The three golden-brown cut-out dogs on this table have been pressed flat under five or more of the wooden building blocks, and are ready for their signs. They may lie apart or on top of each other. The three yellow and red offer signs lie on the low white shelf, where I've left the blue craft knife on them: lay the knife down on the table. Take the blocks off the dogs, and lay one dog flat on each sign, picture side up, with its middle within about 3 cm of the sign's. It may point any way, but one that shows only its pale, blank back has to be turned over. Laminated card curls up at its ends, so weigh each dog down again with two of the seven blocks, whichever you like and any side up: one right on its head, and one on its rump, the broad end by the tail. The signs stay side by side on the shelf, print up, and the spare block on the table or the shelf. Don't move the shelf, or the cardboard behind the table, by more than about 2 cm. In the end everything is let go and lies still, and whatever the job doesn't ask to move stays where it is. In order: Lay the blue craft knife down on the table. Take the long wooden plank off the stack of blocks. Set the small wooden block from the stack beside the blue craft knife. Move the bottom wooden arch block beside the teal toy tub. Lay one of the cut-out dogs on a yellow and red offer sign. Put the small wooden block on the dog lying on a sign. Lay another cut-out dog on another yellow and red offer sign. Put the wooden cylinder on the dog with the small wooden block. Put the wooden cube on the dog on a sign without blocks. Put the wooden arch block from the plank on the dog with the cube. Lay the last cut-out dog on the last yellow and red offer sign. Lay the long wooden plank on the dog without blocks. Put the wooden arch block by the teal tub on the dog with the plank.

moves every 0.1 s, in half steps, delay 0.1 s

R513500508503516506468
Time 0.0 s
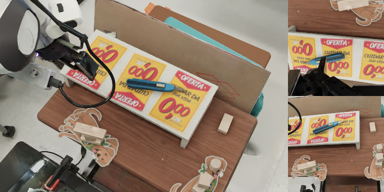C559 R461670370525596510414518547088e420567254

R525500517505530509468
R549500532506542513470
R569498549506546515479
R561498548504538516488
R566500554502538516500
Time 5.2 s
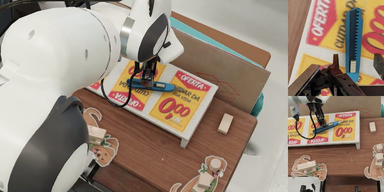C559 R503712393500600500517500599055e457589298

R508534501
R508528501
R508522499
R508520499
R508518499
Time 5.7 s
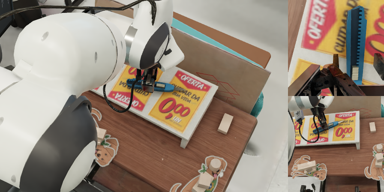C559 R503717393500600500517500599055e459592300

R508518499
R508514499
R508508497
R508504497
R508500497
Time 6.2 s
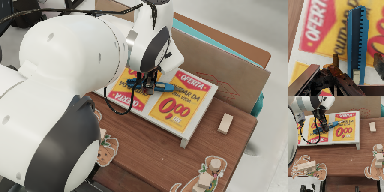C559 R503719393499600500517500599055e459593301

R508500499
R508500497
R508500497500496498460
R506502497500496498460
R506502497500498500460
R504502497500498500460
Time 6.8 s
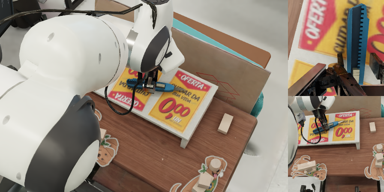C559 R504719393500600500516500599035e459593301

R502502498500500500465
R500500500500500500474
R498500500500500500475
R496500501500500500475
hold
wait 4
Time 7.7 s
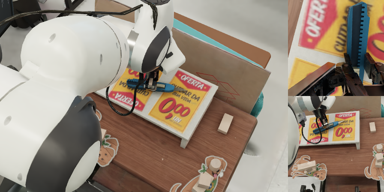C559 R504719393500600500515500599025e459592300

R499480494
R498458488
R496456458
R494456426
R488464397
R485472407
R483478401
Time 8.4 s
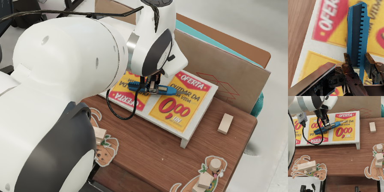C559 R506715385501600499516501599025e458588295

R478482400
R477484390
R477484406
R477482404
R476480400
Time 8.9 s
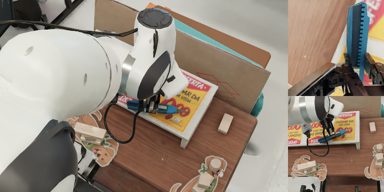C559 R505715370502600498515501599025e455581287

R477480392
R479482408
R481486406
R481490404
R481496394
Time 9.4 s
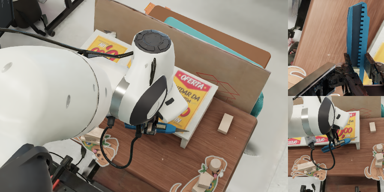C559 R503715355501600498515502599025e451576280

R482494414
R485518435
R486544459
R486568472
R491562479
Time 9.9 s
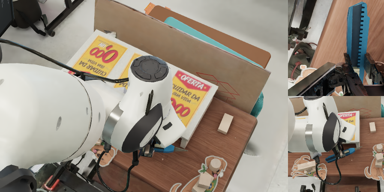C559 R501722344501600499515500599025e451576278

R496564484
R503558490
R505552493
R505546493
R505538495
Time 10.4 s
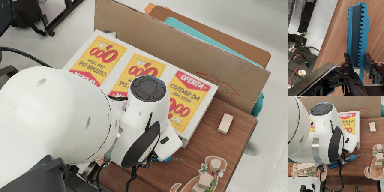C559 R500732343500600500515500599025e456579282

R506528499
R506522501
R508518501
R508516503
R508518501
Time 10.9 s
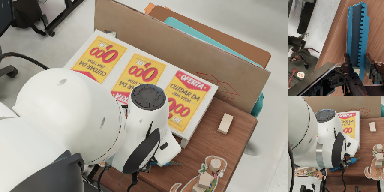C559 R500737342499600500514500599025e459582285

R508518501
R508514501
R508508501
R508502501
R508498501
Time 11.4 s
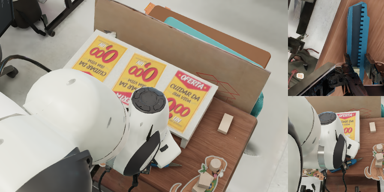C559 R500739342499600500514500599025e460583286

R508498501498504498531
R504498501500502498531
R502500502500502500531
R500500500500500500523
R500500498500500500515
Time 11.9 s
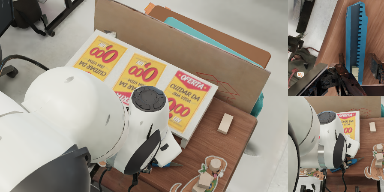C559 R501739343500600500515500599049e460583286

R500500498500500500507
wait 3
R496472501
R494444501500502500500
R462412515500506500500
R427386524498508502500
